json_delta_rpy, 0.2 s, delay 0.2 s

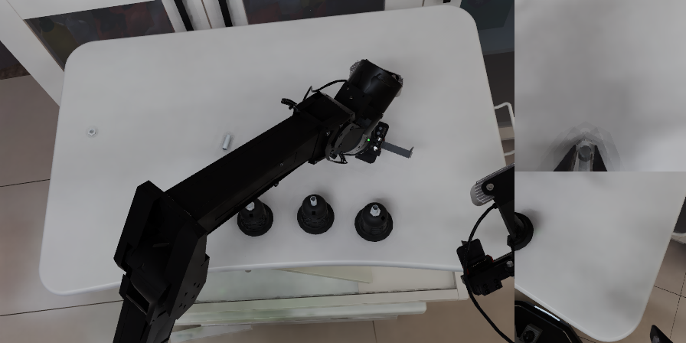R 240 -179 115, 52 25 -81, 44 -90 0, 84. L 426 -16 19, 42 -15 -89, -41 -91 -4, 11. Camera 0 11 849, 40 14 -90, 5 -99 -13

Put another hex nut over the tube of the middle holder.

{"right": {"grip": 0.97}, "left": {"position": {"x": -25.7, "y": 12.8, "z": 16.5}, "rotation": {"roll": 3.0, "pitch": -0.8, "yaw": -4.4}, "grip": 0.00}}
